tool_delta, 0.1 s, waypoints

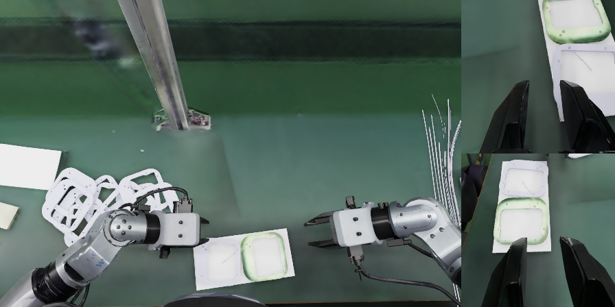R 159 589 19, -77 63 -11, -12 3 99, 25. L -28 651 23, 77 64 -1, -2 1 -100, 26. Camera 700, 3 97 26, 100 -3 0

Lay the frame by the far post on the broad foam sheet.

R500500500500500500501 L510490482500501499501
